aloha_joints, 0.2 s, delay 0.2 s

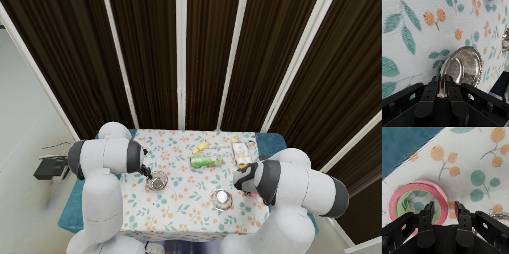R joints -25 11 10 -152 -6 163 73, 406 -348 45, 0 0 -100, -80 60 1, 38. L joints -6 26 18 -128 -44 121 23, 449 245 44, -22 -54 -81, -32 -75 59, 9. Camera -123 -19 1113, 69 3 -73, 7 -100 3
[-0.110, 0.451, 0.315, -2.231, -0.772, 2.104, 0.404, 0.10, -0.433, 0.188, 0.179, -2.657, -0.102, 2.838, 1.270, 0.45]

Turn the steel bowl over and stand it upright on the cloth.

[-0.104, 0.462, 0.309, -2.228, -0.785, 2.107, 0.423, 0.38, -0.429, 0.204, 0.173, -2.652, -0.110, 2.849, 1.276, 0.00]
